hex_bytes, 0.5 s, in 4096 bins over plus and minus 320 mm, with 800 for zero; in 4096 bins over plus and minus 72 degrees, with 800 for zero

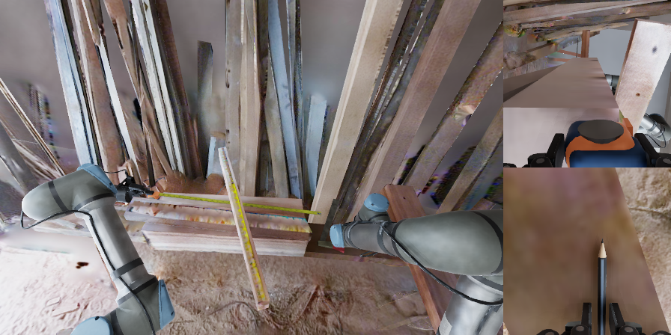R 478 1023 533, 4 100 -1, -44 1 -90, 19. L -431 961 714, 99 -2 -14, 0 -99 10, 64. Camera 1085, 2 72 69, 100 -3 0

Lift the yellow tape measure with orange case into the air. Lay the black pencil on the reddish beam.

8088057908037FE802FFD84A8267FD801806800B9A
